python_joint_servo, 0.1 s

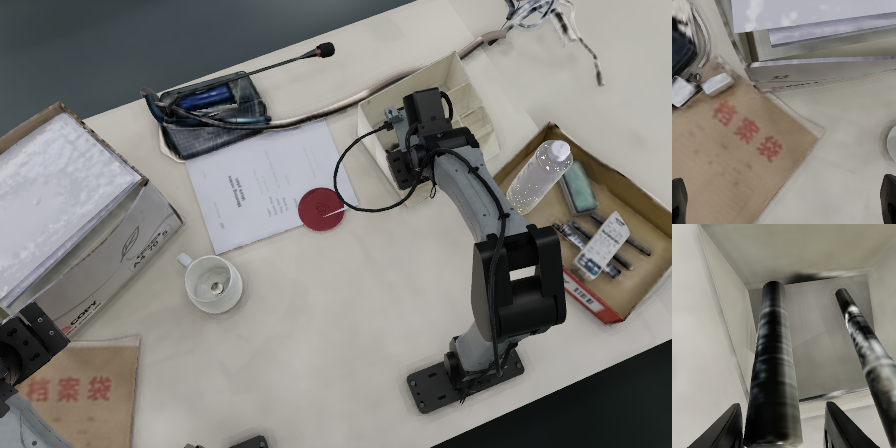R joints -7 97 67 -41 -2 -9, 372 -275 94, 33 -1 -94, 3 -100 3, 42. L joints 32 78 97 -85 6 12, 242 365 307, 41 14 -90, 33 -94 1, 94. Camera 8 9 1082, 30 -11 -95, -36 -93 0
right.servo_j([-0.131, 1.690, 1.173, -0.713, -0.031, -0.165])
right.gripper.move(0.042)
left.servo_j([0.565, 1.360, 1.697, -1.478, 0.103, 0.207])
left.gripper.move(0.094)

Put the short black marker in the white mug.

right.servo_j([-0.133, 1.717, 1.173, -0.710, -0.058, -0.174])
right.gripper.move(0.034)
left.gripper.move(0.096)
